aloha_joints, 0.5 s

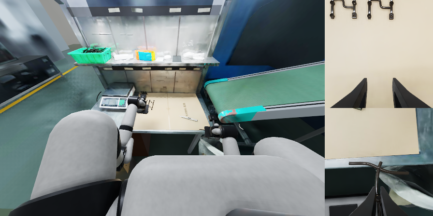R joints 31 13 10 -143 2 80 -8, 409 -261 68, 51 -4 -86, -7 -100 0, 5. L joints -5 14 -2 -106 15 76 0, 579 214 109, 50 -6 -87, -12 -99 0, 29. Torso joints 687. Base. Camera 65 60 661, 71 1 -71, 0 -100 -1
[-0.095, 0.244, -0.038, -1.853, 0.270, 1.327, -0.002, 0.32, 0.543, 0.220, 0.183, -2.500, 0.027, 1.392, -0.141, 0.05, 0.687, 0.000, 0.000, 0.000]

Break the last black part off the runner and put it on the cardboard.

[-0.095, 0.244, -0.038, -1.853, 0.270, 1.327, -0.002, 0.33, 0.543, 0.219, 0.182, -2.500, 0.027, 1.392, -0.141, 0.00, 0.687, -0.008, -0.001, 0.000]
